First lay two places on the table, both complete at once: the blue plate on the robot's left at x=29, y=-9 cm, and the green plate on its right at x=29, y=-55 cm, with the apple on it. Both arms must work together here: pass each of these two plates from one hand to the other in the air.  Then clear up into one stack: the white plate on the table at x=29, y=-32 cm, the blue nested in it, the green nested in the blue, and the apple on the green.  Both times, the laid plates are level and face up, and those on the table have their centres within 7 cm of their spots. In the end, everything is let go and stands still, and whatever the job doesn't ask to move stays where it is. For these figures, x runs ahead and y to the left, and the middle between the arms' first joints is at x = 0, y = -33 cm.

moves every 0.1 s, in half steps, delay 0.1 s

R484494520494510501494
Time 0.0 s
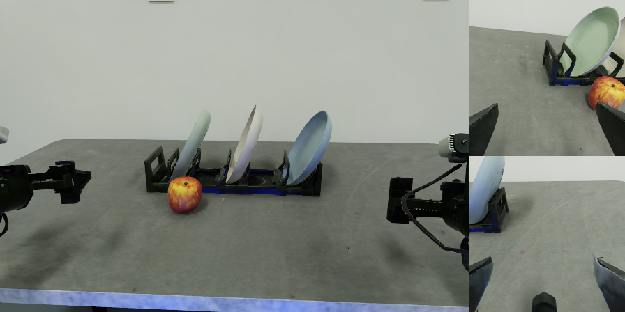C518 R572551360507525597600503492089 L431551373528521594595482476088

R468486541488520501494
R449462577482544504482
R436444605480562506485
R423442616479570508478
R422454610475572507485
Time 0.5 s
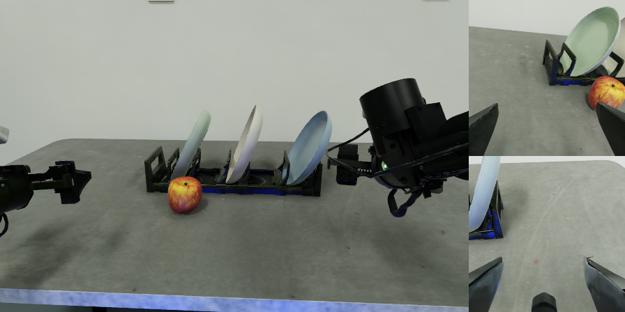C518 R555543380533544583593499464064 L431551373528521594595482476088

R423470600468570505477
R425476594464568504484
R446486566468554501486
R466494538474542499493
R489502507481522496500
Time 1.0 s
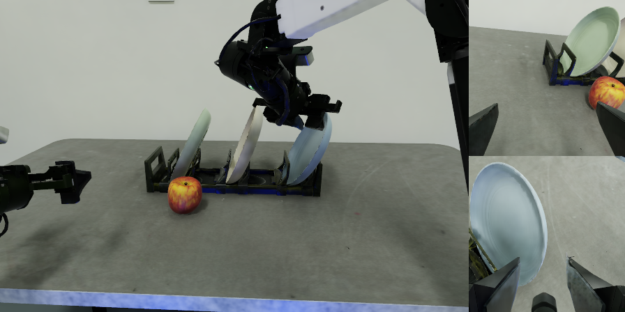C518 R536534404560561551569492428036 L431551373528521594595482476088

R503510492489510495500
R507510489494504497500
R504508498
R502508498
R502508498
